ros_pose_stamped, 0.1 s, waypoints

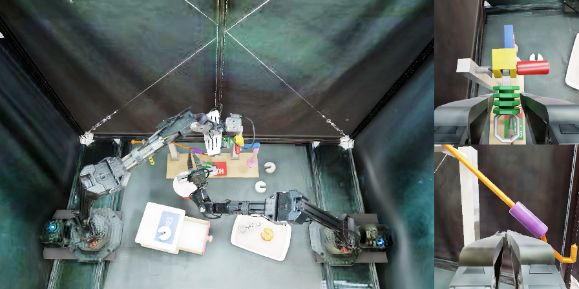R 282 101 186, 94 28 17, 28 -96 1, 0. L 280 -31 287, 11 -54 -83, -99 -4 -11, 30. Camera -210 14 1242, 45 -1 -89, 1 -100 2
right_pose: {position: {x: 0.2816, y: 0.1014, z: 0.1863}, orientation: {x: -0.637, y: -0.097, z: -0.758, w: 0.105}}
right_gripper: {position: 0.0000}
left_pose: {position: {x: 0.2797, y: -0.0308, z: 0.2869}, orientation: {x: 0.680, y: -0.674, z: 0.241, w: 0.160}}
left_gripper: {position: 0.0297}

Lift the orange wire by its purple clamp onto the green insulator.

right_pose: {position: {x: 0.2808, y: 0.0848, z: 0.2011}, orientation: {x: -0.637, y: -0.097, z: -0.758, w: 0.105}}
left_pose: {position: {x: 0.2797, y: -0.0312, z: 0.2868}, orientation: {x: 0.677, y: -0.677, z: 0.242, w: 0.156}}
left_gripper: {position: 0.0163}
